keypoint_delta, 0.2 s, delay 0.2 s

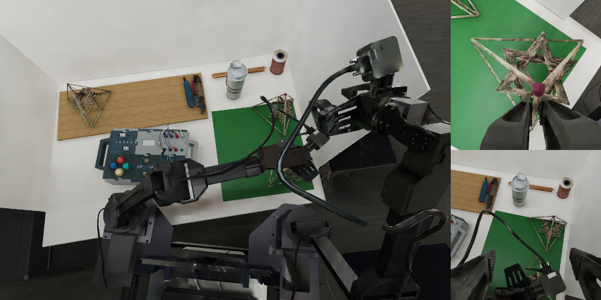R 212 425 244, -24 70 67, 94 0 34, 68. L 234 782 212, 23 95 21, 65 1 -76, 5. Camera 995, 1 95 31, 100 -1 0

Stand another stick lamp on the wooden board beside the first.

R500500500 L499491499501498505508499498
